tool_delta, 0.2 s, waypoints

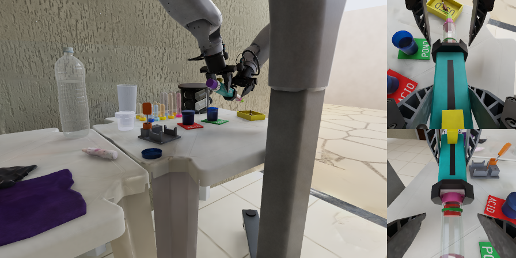R 166 118 950, -47 60 -64, -79 3 61, 73. L 108 94 877, 27 90 33, 80 -2 -60, 40. Camera 254, 0 27 96, 100 1 0

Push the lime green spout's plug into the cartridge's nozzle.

R521501514501503499501 L500500500500500500460
